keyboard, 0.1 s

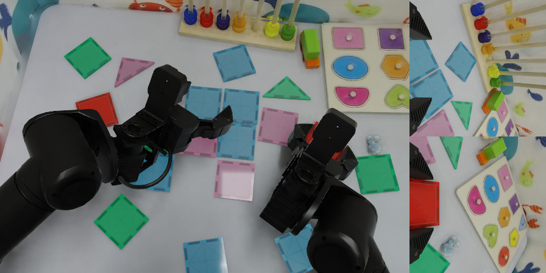R 241 725 257, 43 67 60, 81 -1 -58, 74. L 6 694 334, 44 63 64, 83 0 -56, 87. Camera 752, 0 94 34, 100 0 0

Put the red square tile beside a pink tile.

R> a17 r5 s12 q5 x18
